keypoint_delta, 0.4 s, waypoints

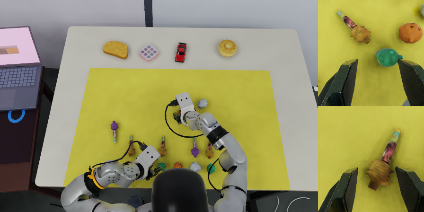R 89 950 420, -23 80 55, 93 2 36, 46. L -13 908 207, 52 76 40, 67 -7 -74, 45. Camera 972, 0 90 43, 100 0 0

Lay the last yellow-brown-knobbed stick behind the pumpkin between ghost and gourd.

R502507502499502500508500503 L438479567478515516449520494
